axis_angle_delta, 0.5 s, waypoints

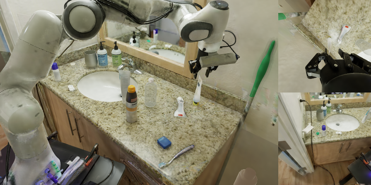R 566 -512 187, 26 4 -96, -46 89 -8, 54. Camera -312 -538 650, 77 30 -56, 36 -93 0

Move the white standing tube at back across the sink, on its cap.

position: 2.2 0.1 -6.6; rotation: 0.01 -0.01 -1.00 6.9; gripper: 5.5
